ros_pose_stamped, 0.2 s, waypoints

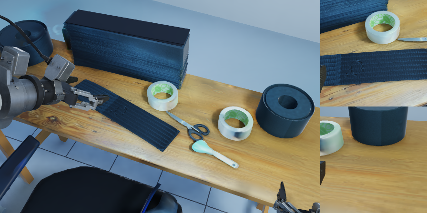R 541 -210 128, 96 15 -26, 15 -99 -1, 100. L 539 329 265, 77 -21 -60, -26 -97 1, 100. Camera 122 -6 785, 61 24 -75, 36 -93 0
right_pose: {position: {x: 0.5414, y: -0.2096, z: 0.1275}, orientation: {x: -0.790, y: -0.057, z: -0.608, w: 0.048}}
right_gripper: {position: 0.1004}
left_pose: {position: {x: 0.5388, y: 0.3293, z: 0.2648}, orientation: {x: 0.887, y: -0.115, z: 0.442, w: 0.063}}
left_gripper: {position: 0.1004}

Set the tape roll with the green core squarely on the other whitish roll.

left_pose: {position: {x: 0.5439, y: 0.3279, z: 0.2612}, orientation: {x: 0.887, y: -0.115, z: 0.442, w: 0.063}}
